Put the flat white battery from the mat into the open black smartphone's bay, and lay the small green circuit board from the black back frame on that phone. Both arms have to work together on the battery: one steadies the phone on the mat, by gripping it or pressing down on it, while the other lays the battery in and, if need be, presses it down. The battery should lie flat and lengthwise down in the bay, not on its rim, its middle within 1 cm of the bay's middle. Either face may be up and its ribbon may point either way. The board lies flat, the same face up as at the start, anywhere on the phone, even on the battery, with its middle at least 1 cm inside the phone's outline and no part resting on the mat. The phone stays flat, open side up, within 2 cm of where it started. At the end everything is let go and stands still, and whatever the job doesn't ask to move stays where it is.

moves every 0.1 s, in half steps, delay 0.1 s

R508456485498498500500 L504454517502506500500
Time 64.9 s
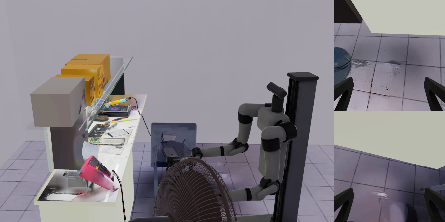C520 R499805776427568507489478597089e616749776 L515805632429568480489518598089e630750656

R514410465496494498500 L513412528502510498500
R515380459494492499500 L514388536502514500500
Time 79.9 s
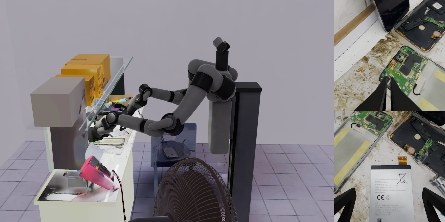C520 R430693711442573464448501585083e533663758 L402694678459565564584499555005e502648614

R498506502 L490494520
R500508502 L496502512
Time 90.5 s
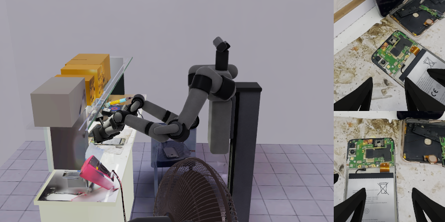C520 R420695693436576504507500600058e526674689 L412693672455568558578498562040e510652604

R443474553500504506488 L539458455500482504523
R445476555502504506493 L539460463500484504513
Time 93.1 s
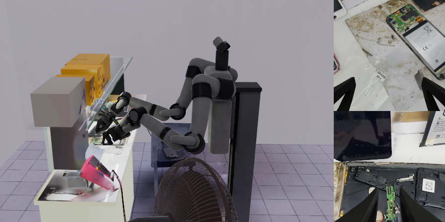C520 R402698715436576508513500599027e512665700 L428687655444570545562500578084e524661594

hold
hold
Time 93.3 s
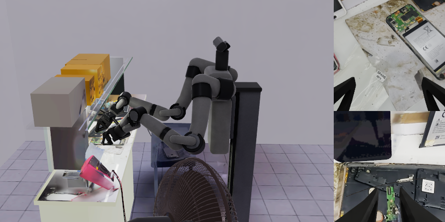C520 R402698715435576508513501599027e512665700 L428687655444570545562500578084e524661594

hold
R504504502500502500500
R506508504500504500500
R506508504
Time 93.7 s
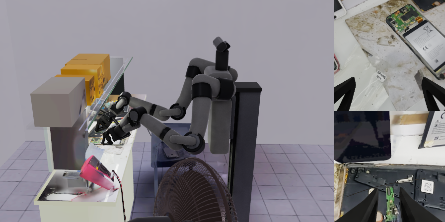C520 R401698716435575509513500599027e512665699 L428687655444570545562500578084e524661594

R508516500
R504516500
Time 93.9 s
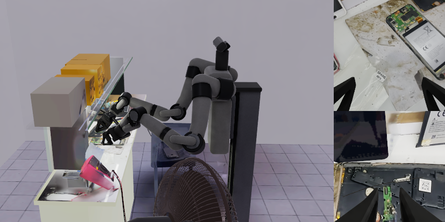C520 R402699716435575509514500599027e512666699 L428687655444570545562500578084e524661594

R502512498
R502508498
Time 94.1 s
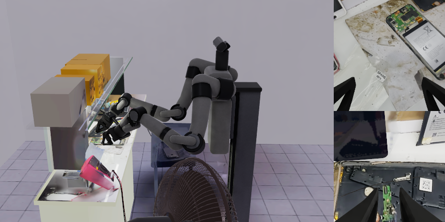C520 R402699716434575509514500599027e513666699 L428687655444570545562500578084e524661594

R504508498
R502506498
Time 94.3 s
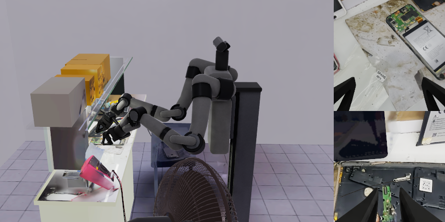C520 R402700716434575510514500599027e513666699 L428687655444570545562500578084e524661594

R502506498
R502504498
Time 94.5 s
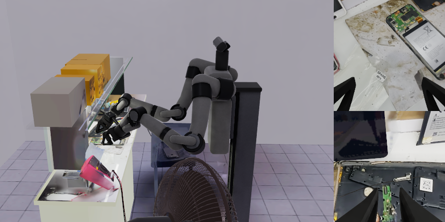C520 R402700716435575510514500599027e513666699 L428687655444570545562500578084e524661594

hold
hold
R502502500500500498480
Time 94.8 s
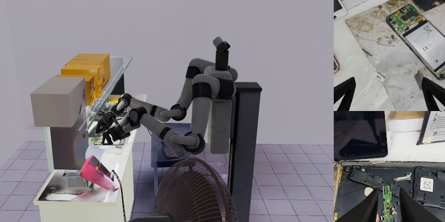C520 R402700716435575510514500599027e513666699 L428687655444570545562500578084e524661594

R502502500500500498480
R502502502502500498491
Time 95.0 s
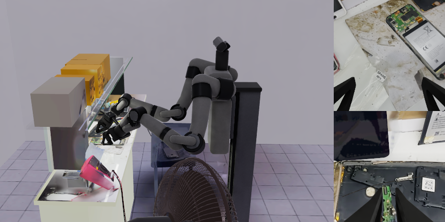C520 R402700716435575509514501599015e513666699 L428687655444570545562500578084e524661594

R502502504502502498494
R500500502500500500494
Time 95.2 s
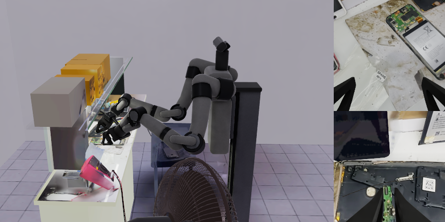C520 R402700715435575509514500599014e512666699 L428687655444570545562500578084e524661594

R500502502500500500494
R500480502
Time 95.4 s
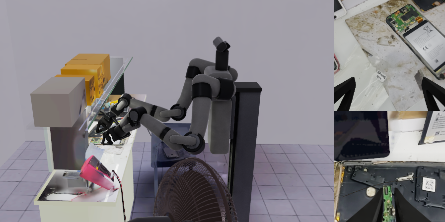C520 R402700715435575509514500599014e512666699 L428687655444570545562500578084e524661594

R500460502
R500450494
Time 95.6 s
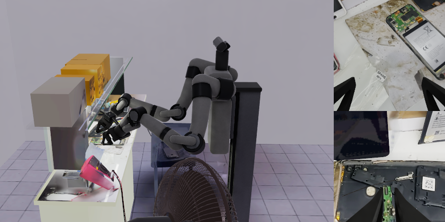C520 R403700716436576509515500599014e512666699 L428687655444570545562500578084e524661594

R498446486
R511462462500484504490
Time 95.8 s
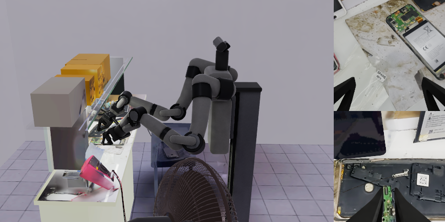C520 R404697716437577510516501599014e512666699 L428687655444570545562500578084e524661594

R523476439500470502490
R533492435502464502490
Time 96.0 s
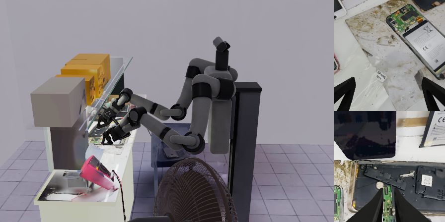C520 R404692711435575505509501600014e513667700 L428687655444570545562500578084e524661594

R539508441502464498490
R537504441500464500490
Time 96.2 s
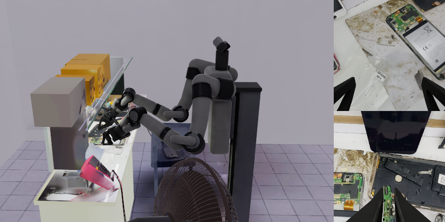C520 R407692705435576498497500600014e516670704 L428687655444570545562500578084e524661594

R533494433500462502490
R533492435500464502490
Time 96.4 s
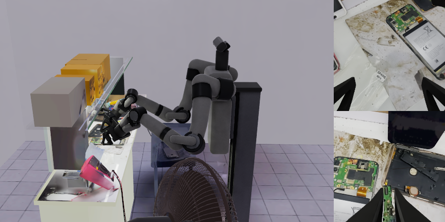C520 R411693699436576489484500599014e518672708 L428687655444570545562500578084e525661594

R531496441502466500490
R521494460500478500490
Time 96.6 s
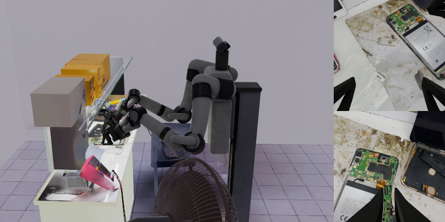C520 R414693692437576482473500596014e519673712 L428687655444570545562500578084e525661594

R517494466500480500490
R513488466500478502490
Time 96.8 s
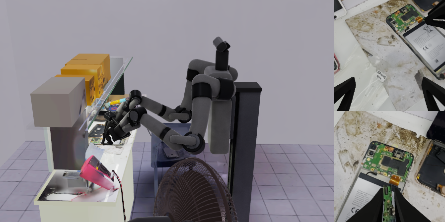C520 R416694689440577478466501594014e520674715 L428687655444570545562500578084e525661594

R515490464500478502490
R511490472500484504490
